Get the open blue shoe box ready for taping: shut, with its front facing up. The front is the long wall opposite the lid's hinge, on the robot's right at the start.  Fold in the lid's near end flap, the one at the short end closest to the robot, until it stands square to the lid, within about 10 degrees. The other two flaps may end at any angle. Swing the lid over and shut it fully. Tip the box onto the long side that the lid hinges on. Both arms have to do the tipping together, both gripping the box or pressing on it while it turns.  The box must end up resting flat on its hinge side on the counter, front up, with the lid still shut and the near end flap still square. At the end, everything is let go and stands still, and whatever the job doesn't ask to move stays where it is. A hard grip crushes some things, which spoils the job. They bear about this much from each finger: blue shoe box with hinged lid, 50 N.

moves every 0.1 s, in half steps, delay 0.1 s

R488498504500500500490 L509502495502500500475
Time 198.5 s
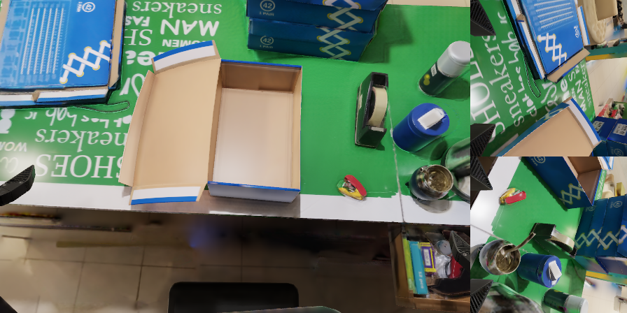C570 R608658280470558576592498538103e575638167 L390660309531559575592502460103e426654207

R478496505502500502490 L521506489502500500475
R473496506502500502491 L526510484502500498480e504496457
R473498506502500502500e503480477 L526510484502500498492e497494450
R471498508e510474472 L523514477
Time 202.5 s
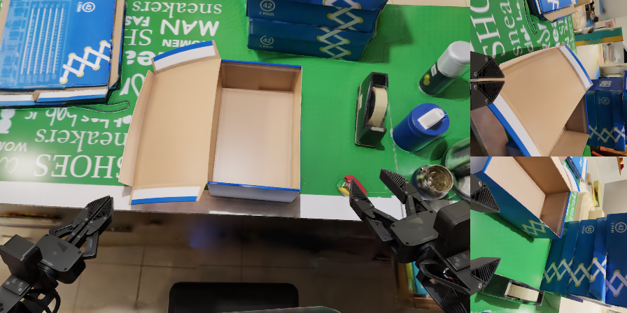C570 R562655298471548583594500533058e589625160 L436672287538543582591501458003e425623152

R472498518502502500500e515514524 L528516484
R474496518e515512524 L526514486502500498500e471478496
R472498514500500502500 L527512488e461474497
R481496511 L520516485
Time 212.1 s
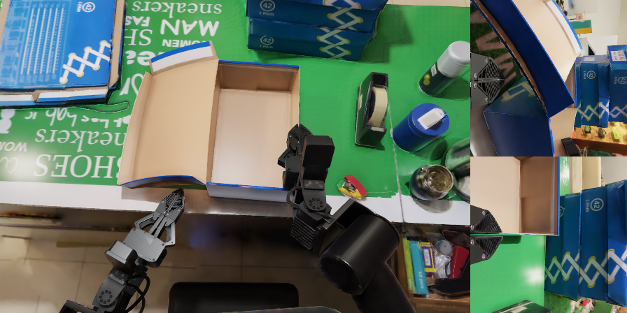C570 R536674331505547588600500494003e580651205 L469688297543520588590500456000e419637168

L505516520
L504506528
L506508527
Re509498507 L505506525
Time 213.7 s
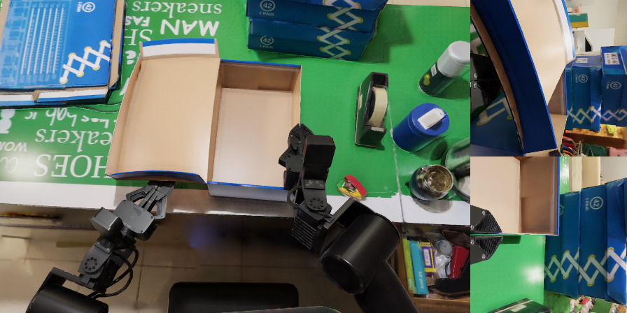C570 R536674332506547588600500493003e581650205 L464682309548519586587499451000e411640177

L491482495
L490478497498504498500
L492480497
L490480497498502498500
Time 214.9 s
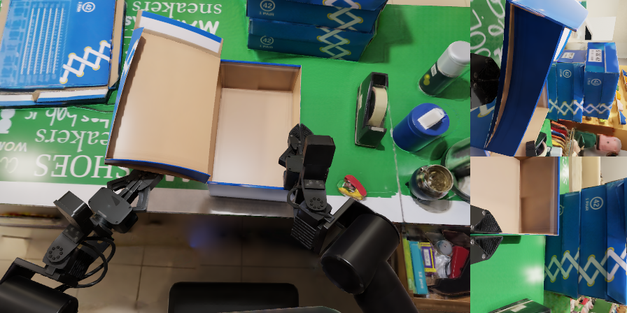C570 R536674332506547588600500493003e581650205 L462665310556518581583492445000e403635177

L504476497496502499500
L506476497496504497500
L504478497
L510482497497502496500e504500497
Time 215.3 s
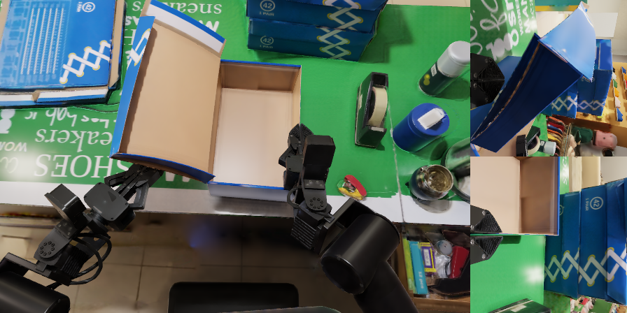C570 R536674331506547588600500493003e581650205 L463659310558518579581489443000e401633177

L514484496495502495500e506504499
L516482498495502495500
L516478498495504495500
L516480500495504495500
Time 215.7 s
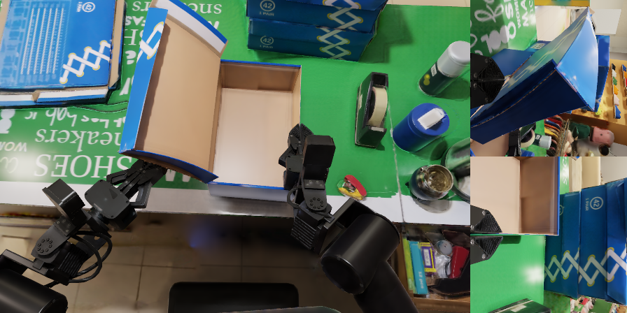C570 R536674331506547588600500493003e581650205 L466655309561518577579485441000e401634177

L516480500
L516480500497502496500
L518480498495504495500
R500500500500500500520 L518484500494500497500
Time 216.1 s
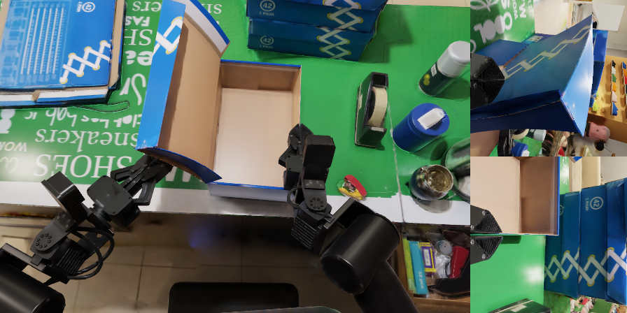C570 R536674331506547588600500493003e581650205 L470650309563517576577480440000e401634179

R500500500500500500520 L520486501494496497500
R500498500500502502516 L524486499493496495500e518514502
R502498500500502502506 L526488498493496495500
L524486499493496495500
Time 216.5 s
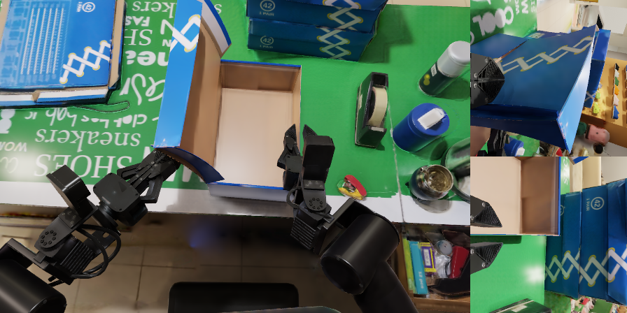C570 R536674331506547588600500493020e581650205 L474647309562519576578476442000e402636181

L524486499492496497500
R502486500 L522492501492496497500
R501474496500498500500 L524494501493496495500
R501468496 L522498499493496495500
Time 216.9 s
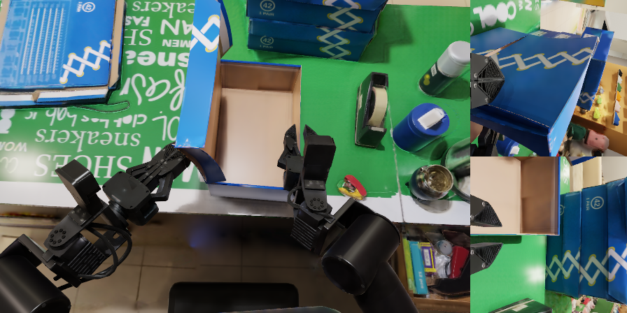C570 R536673331506547588600500494021e581650205 L479645309560522577579471446000e405639183

R504468497 L522498499494496497500
R504468497502498500500 L522498501492496497500
R504466497 L522498501491498495500
R504470497 L518496502495498495500
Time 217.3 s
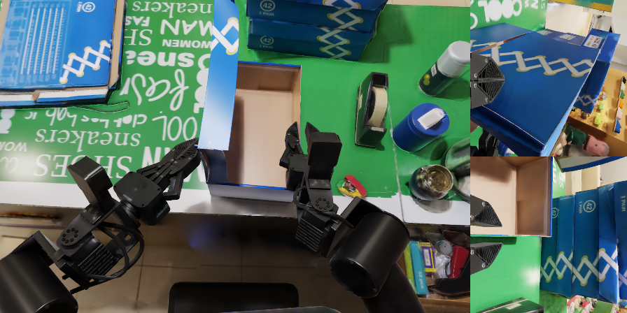C570 R536667330504547588600500495021e582650206 L483644309559524577579466450000e408642185

R514482496500494500489 L517502504494496497514
R524490497500492500489 L519506504492496497510
R538496495502492498492 L521502507494496497508
R531498494502490500500 L519502507494496497500
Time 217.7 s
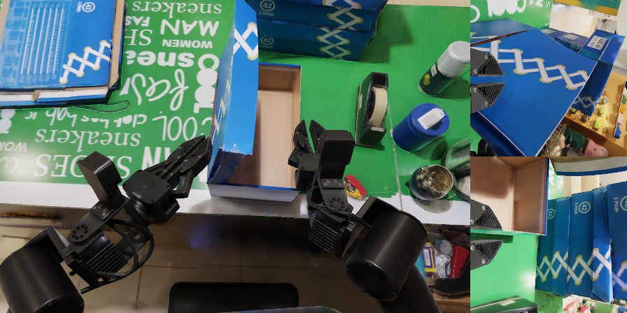C570 R539664329500547588600501500012e587648205 L487644310558526577580462454009e412645188

R535500493500492498500 L519502507493498495500e515514520
R533498493500492498500 L519504509493496495500e513512520
R532496496502492500500 L517510510492496497500
R529498494502494500500 L519508506492498497500
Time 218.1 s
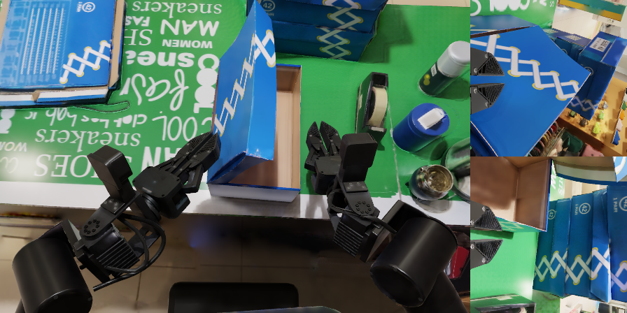C570 R545663328494546588600501507011e595643201 L491643312556528578580458457009e415648192

R521506493500492498489 L518508512492496497535
R511510492500488500489 L520512515491496495535
R511512492500488500495e520482481 L521512519491496495525e516512528
R515516490500490498500e518482481 L521516519489496495509e512510531
